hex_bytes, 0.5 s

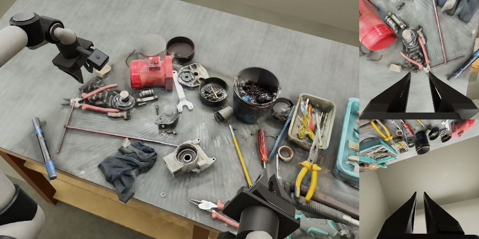R 149 583 233, 31 36 88, -86 -29 42, 16. L -270 817 636, 16 98 -9, -48 -1 -88, 41. Camera 947, 0 86 51, 100 0 0

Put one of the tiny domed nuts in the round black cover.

8097FA80C8008097FED1475C8327DC7E76AB84687B
